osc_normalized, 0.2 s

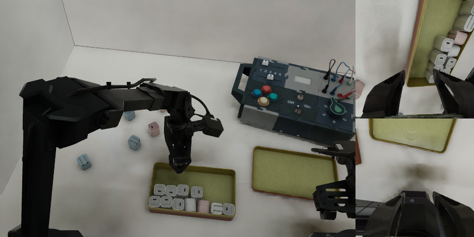R 105 -297 143, 0 0 -100, 1 -100 0, 52. L 268 49 69, -28 1 -96, -95 -13 27, 53. Camera -110 44 820, 57 0 -82, 0 -100 0

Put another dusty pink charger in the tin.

[0.000, 0.000, 0.000, 0.000, 0.000, 0.000, -0.56, 0.145, 0.081, 0.001, 0.020, -0.069, 0.091, -0.57]
